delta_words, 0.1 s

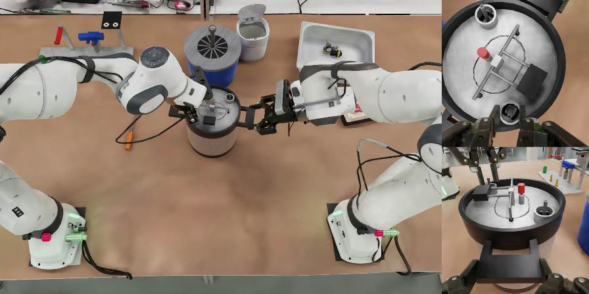R 120 1060 611, -84 53 12, 14 0 99, 77. L -71 1014 588, 22 97 8, 36 0 -93, 29. Camera 1250, 2 91 42, 100 -2 0

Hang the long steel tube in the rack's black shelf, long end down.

R right 0 tipaway 0 close 40 L down 2 tipaway 0 close 3
